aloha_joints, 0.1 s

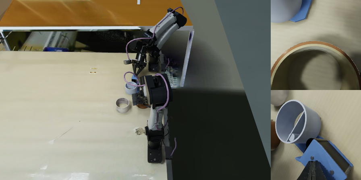R joints 39 36 10 -27 -20 25, 115 -161 67, 23 63 -74, 42 -75 -51, 0. L joints -79 85 27 1 0 0, 63 25 33, 11 -54 -83, -98 -21 0, 89. Camera 64 978 1099, 3 -70 -72, -100 -4 0
[-1.373, 1.476, 0.476, 0.012, -0.003, -0.003, 0.99, 0.675, 0.626, 0.182, -0.465, -0.356, 0.437, 0.00]

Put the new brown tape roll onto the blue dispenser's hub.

[-1.373, 1.476, 0.477, 0.008, -0.003, -0.003, 0.95, 0.674, 0.624, 0.175, -0.489, -0.329, 0.436, 0.00]
